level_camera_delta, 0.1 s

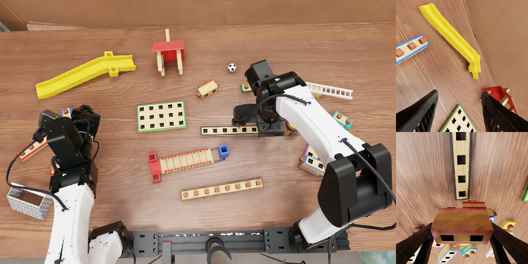R 205 766 306, 20 97 12, -2 -11 99, 63. L -320 704 300, -25 51 82, 45 -69 56, 54. Camera 872, -1 94 34, 100 1 0

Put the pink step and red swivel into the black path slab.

R503509498496497496460
